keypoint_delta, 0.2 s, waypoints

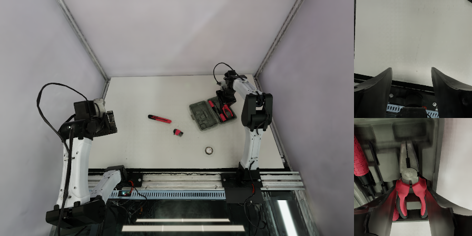R 287 819 567, -5 98 20, 96 -1 28, 45. L -342 643 318, -11 82 56, 98 0 20, 60. Camera 851, -2 86 51, 100 3 0

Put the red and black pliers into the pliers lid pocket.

R500499500486501480515503488 L500500500504500501495500499
